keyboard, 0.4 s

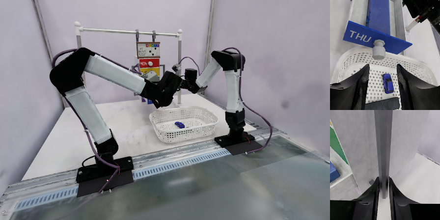R -6 273 1005, -90 -3 44, 44 -1 90, 12. L -20 261 727, -21 19 96, 82 -50 27, 40. Camera 456, 0 40 91, 100 0 0

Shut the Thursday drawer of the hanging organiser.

R> x12 L> f6 s1 i1 l1 x1
